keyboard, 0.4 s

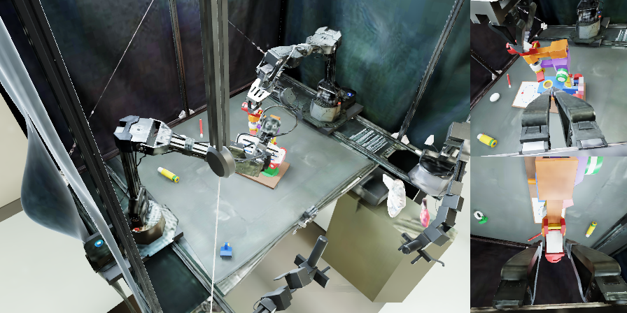R 62 727 970, -22 97 14, -51 1 -86, 33. L 79 748 828, 14 35 93, 94 26 -24, 0. Camera 1017, 0 71 71, 100 0 0

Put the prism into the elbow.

R> d9 r31 s5 i1
